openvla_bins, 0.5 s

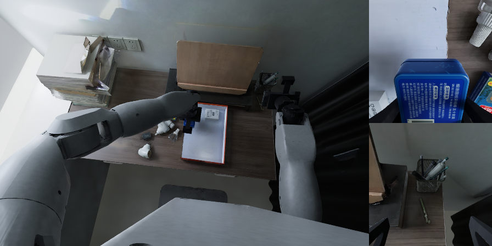R 408 -128 804, 18 -51 84, 98 6 -18, 89. L 29 -20 945, 1 35 94, -99 -14 6, 56. Base. Head 5 69. Camera 945, -1 -35 -94

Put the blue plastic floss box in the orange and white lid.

128 128 128 128 128 128 253 156 106 164 130 127 121 40 128 128 128 128 128
